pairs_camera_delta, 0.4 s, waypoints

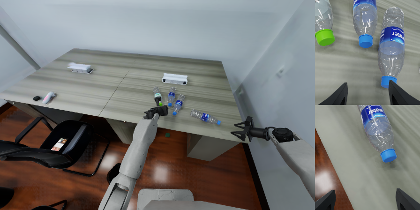R 515 161 709, -56 1 83, 68 -57 47, 69. L 57 31 832, 44 -17 88, 88 -11 -46, 47. Base. Camera 766, -1 -64 -77

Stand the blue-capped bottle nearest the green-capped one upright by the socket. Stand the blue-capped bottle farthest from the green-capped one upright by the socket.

R: position x=+0 y=+0 z=+0 rotation rx=-0.1 ry=+0.0 rz=+0.0 grip=+1 | L: position x=+0 y=+0 z=+0 rotation rx=+0.0 ry=-0.1 rz=+0.0 grip=+1 | base forward=+20 left=+1 turn_left=-0.3
